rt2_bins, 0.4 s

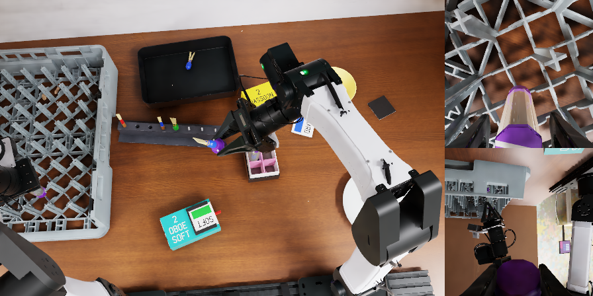R 287 1 241, -22 83 -52, -97 -26 0, 29. L 289 455 95, 23 10 -97, 37 -93 -1, 43. Camera 21 11 915, 36 -2 -93, -8 -100 -1

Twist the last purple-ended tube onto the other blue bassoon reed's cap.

0 128 128 128 128 128 128 255 128 128 128 128 128 128 137
